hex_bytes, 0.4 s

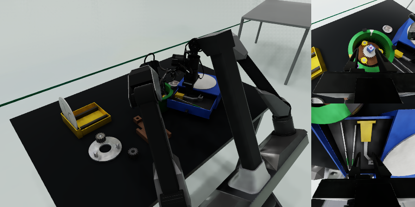R 168 602 922, -2 100 0, 45 1 89, 28. L -22 541 896, -12 51 85, 99 1 13, 44. Camera 694, 0 59 81, 100 0 0

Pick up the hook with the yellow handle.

80B80989A800800800B387F08D58B37AE7D8842880
